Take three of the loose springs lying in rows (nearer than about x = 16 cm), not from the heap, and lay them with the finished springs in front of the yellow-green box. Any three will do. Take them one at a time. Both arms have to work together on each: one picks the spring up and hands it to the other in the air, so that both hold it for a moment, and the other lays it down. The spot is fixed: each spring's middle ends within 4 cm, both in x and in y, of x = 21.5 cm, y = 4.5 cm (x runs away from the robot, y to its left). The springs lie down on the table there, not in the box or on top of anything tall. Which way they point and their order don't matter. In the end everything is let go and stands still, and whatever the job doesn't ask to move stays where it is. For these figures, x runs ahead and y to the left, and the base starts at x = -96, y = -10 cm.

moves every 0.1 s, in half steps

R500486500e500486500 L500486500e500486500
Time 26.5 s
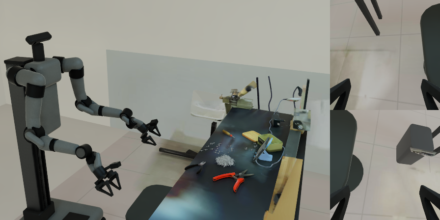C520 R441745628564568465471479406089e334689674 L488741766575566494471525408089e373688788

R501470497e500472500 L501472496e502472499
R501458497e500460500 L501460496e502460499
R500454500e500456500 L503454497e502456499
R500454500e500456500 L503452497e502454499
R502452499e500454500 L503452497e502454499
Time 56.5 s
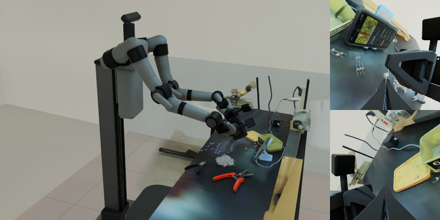C520 R600681680565513574536581454000e494637674 L594685680527524407448422465001e506655762

R498504501
hold
hold
R500504500
R500504500
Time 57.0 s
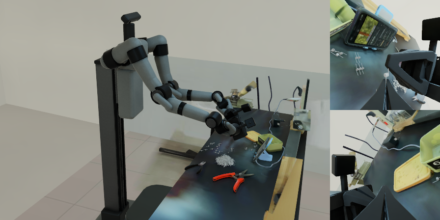C520 R600681680566512574536582455000e494637674 L594685680527524407448422465001e506655762

R500502500497500499516
R500502500497500499516
R500502500500500500514e500496500
R501504497e502494499
R501504496
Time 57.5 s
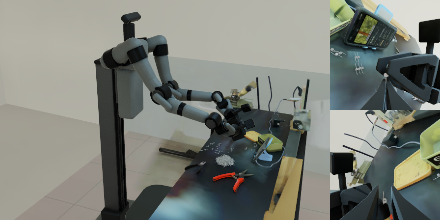C520 R600682681565513575535582455016e494638674 L594685680527524407448422465001e506655762

R503494497
R505492496
R500494485500500500515
R496492474500500500515
R477488455486500502509 L506504504513498494500
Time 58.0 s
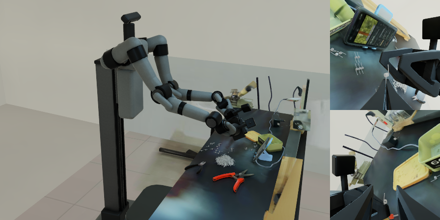C520 R600679677565514574536581453030e493637672 L594685680527524407448423465001e506655762

R460490448474498504500 L512504511527496487500
R451506457468496506500 L520514504536494482500
R447530471468496510500 L523524493536494482500
R449534478468496510500 L525528486536492482500
R452524480467496508500 L524528482534492483500
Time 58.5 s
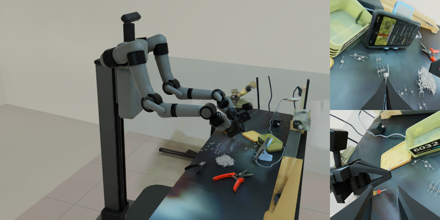C520 R590678669562536570536567434030e482646667 L599690680537545419440444442001e508653760

R451524478468496510500 L522522478534494481500
R452528480468498510500 L522520478534494481500
R452530482467498508500 L521524481534494481500
R451528484467496508500 L519526481534494481500
R450530487468496510500 L517526482534494481500
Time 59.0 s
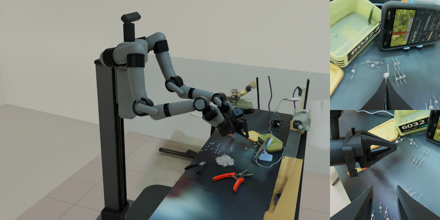C520 R580681665557558558535547419030e472650662 L604697676548560436437473427001e512647753

R449530485468496510500 L515526483534494481500
R450530487467496508500 L512524486534494481500
R451532486467496508500 L509524489534494481500
R453534490467496508500 L506520492519496488500
R451534492467496508500 L504512492505498496500
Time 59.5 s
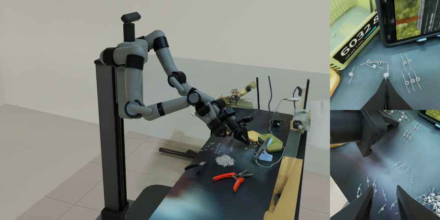C520 R570686662552574543536527411030e463651658 L605704673558566453437499422001e515638744

R453536496467498508500 L506508498e507476483
R455540498468498510500 L502508499
R470538503468496510500 L501502496
R482530504467496508500
R494516502480498504500 L502500499500500500514
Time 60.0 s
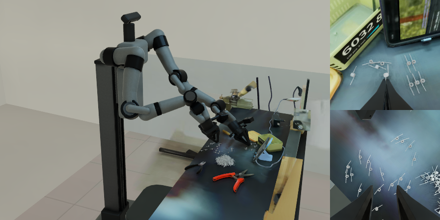C520 R561695664544587521539503408030e458651655 L606705673559566454438500421001e516635743

R503498497493500498500 L499500498499500498510
R504496492 L499500498500500500508
R501500496 Le498496494
L501504502
L501504504
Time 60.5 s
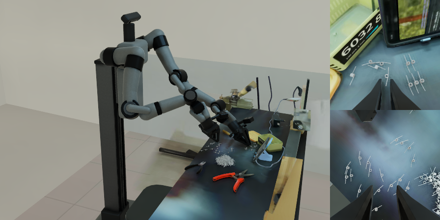C520 R562694663545587520539501408030e458650655 L606705673559566454438500421010e516636743

L499488503
L495476504
Re501494496 L495462523489502506500
Re501494496 L491464545478502516500
L487476559473504519500e470564570
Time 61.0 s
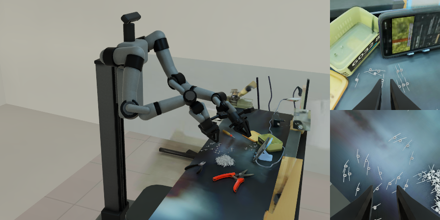C520 R561694662545587519538501407030e458650655 L605693674555562444437487424010e514644753

L481486552471506520500e468554558
R509504514499498504500 L477494553469506521500
R515508527496500508500 L479492553469508521500
R522512541497500509500 L482490554469506521500
R525514546496500508500 L482488554469506521500
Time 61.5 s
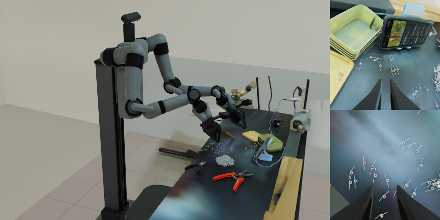C520 R564696668540590517539500408030e464649657 L600686686542550424437455436010e508653766

R525518546497500509500 L479490551468508519507
R525518545498500507500 L480494550472506517507
R518510530499502504500 L484502535483504514505
R513510521497502505500 L485502524485504511500
R510516520497500505500 L486494523482504510500
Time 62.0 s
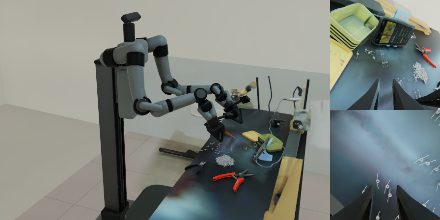C520 R568700676535592515539501408030e472648662 L597683695534538414441437449016e505657773

R509516522497500505500 L490498528484504509500
R508514518 L491502524488504510500
R507508515 L492502513492502507500
R505508509e509492503 L493502513490502507500
R502510506e506492500 L492502513486504509500
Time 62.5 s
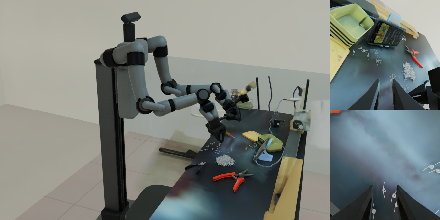C520 R570702679533593514538501408030e475648664 L596680699530530409444429458016e504658775

R502510506 L493504519484504509500
R501512502 L491506518487504511500
R501510504 L492508513490502509500
R501506504 L494508508495502506500
R500504506 L495508504
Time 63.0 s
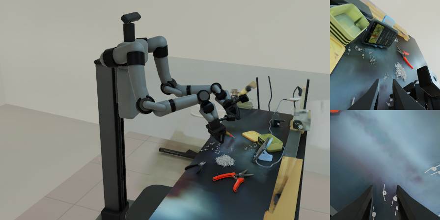C520 R570704679533593514538500408030e475648664 L595680702527524407447423465016e504658777

R500504506 L497510503
R499504504 L497508503
R500504506 L497506503
R499504504 L499504503
R499504504
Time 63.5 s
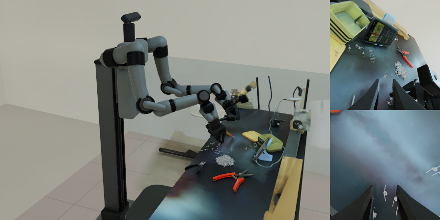C520 R570704679533593514538500408030e475648664 L595680702526524406447422465016e504658777

R501504502
hold
hold
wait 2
R503506501500500500491
R505510503500500500491
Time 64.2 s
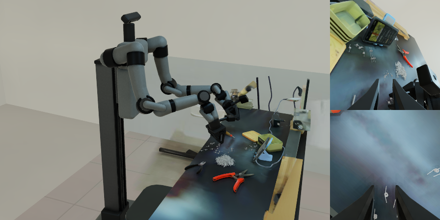C520 R570704680533593514538501408024e475648665 L595680702526524406447422465016e504658777

R505512503500500500495
R504512501
R504512499
R501512497
R499508496
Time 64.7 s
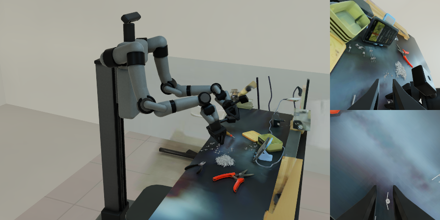C520 R571706681533593515539501408021e476648666 L595680702526524406447422465016e504658777

R499504496
R499504496
R499504496
R499504496
R499504496
R499504498
R499504498
R499504498
R498504501
R498504501
R500504500
R500504500
hold
R498504501
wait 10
R500504500501500502479
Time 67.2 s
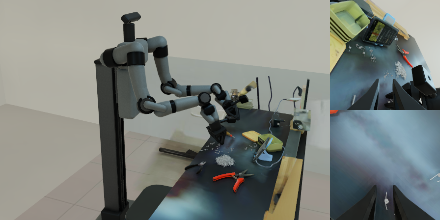C520 R571706680533593514538500408021e476648666 L595680702526524406447422465016e504658777

R500502500501500502479
R501502496498500501491
R501502491
R501502491
R501502491
R501490491
R501478491
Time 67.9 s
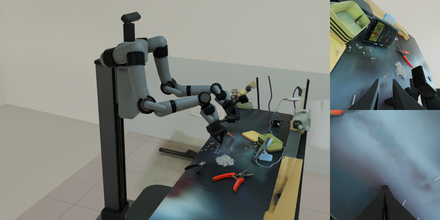C520 R570706681532593515538502408000e476648666 L595680702526524406447422465016e504658777

R508460493513504496500
R521442500531506490500
R530444497538506488500
R527462500538504488500
R530470507541504489500
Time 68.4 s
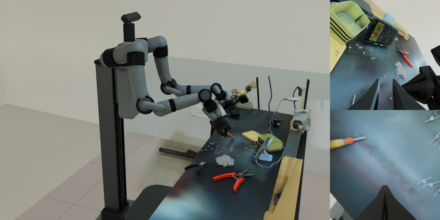C520 R576695679541584535534521408000e475648664 L595680702526524406447422465016e504658777

R531474505539506490500
R537470511540506487500
R540468513542506487500
R541472510543506489500
R543470510540504487500e523490507
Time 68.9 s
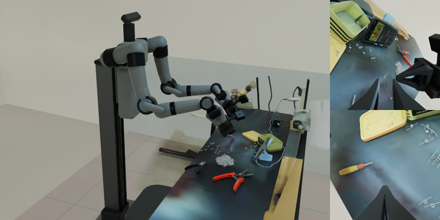C520 R584691678550565556530548418000e478648667 L595680702526524406447422465016e504658777

R545466511539504485500e528486508 L499504490
R550458505539506484500 L500504479
R550460505539506485500 L500506466
R545466511536504487500 L501502458
R535470512524502490500 L504500465
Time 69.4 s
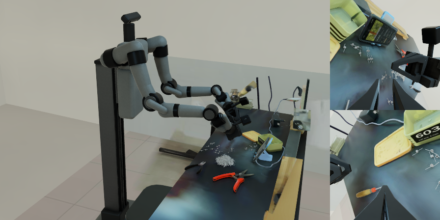C520 R592687678559543568530567432000e484645669 L594681698525523406448421467016e504657775

R531468511520500490500 L504502474
R531470511522500489500 L505504477
R530474507520502490500 L502504474
R526476511516502491500 L504502478
R523472512514500491500 L503502484
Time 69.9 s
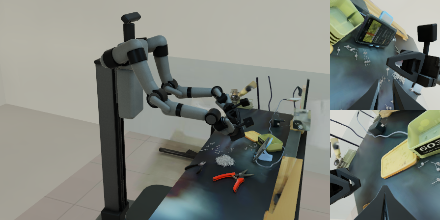C520 R597685679562529572532575442000e489641671 L594682693526523406448421467016e505657772

R523474512520502490500 L503502484
R523476512525504488500 L503504482
R519480515526502490500 L502502480
R515480514517500493500 L502500485
R515474508506500492500 L504502492
